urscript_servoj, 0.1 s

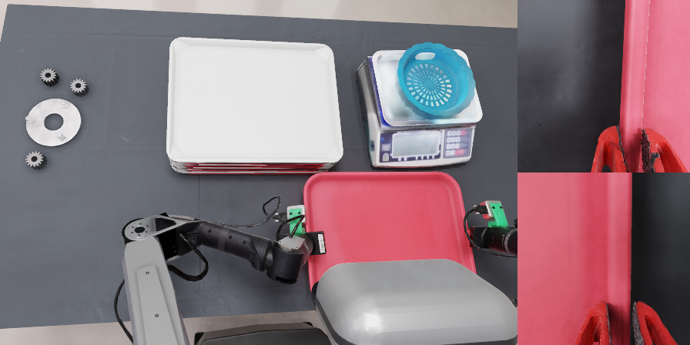R joints 7 83 -46 -39 -52 55, 256 -480 87, 28 -1 -96, -3 -100 1, 9. L joints -4 163 -44 61 88 -113, 269 -41 81, 28 -45 -85, -2 -89 46, 9. Camera 183 206 1010, 27 -14 -95, -7 -99 13
servoj([0.1161, 1.4567, -0.7997, -0.6779, -0.9080, 0.9539]) # right
rq_move(232) # right
servoj([-0.0673, 2.8373, -0.7716, 1.0639, 1.5309, -1.9684]) # left
rq_move(233) # left

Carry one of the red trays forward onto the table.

servoj([0.0690, 1.4749, -0.8247, -0.7156, -0.8788, 0.9763]) # right
rq_move(255) # right
servoj([-0.0321, 2.8332, -0.7918, 1.0881, 1.5131, -1.9404]) # left
rq_move(255) # left
